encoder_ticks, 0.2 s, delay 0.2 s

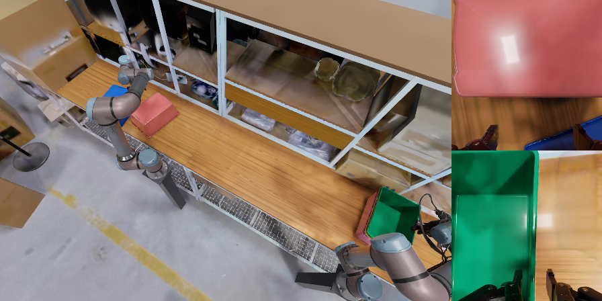R joints 47 -96 116 -109 -85 140, 411 -872 190, 4 8 -100, -5 -100 -8, 31. L joints 124 -75 93 -107 -90 -43, 405 1134 194, -1 0 -100, -98 21 0, 88. Camera -303 -58 1479, 41 25 -88, 51 -86 0
2581,954,3368,808,1082,3647,31,3459,1189,3105,834,1023,1557,88

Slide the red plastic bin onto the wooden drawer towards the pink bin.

2581,944,3340,848,1082,3648,69,3459,1189,3105,834,1023,1557,88
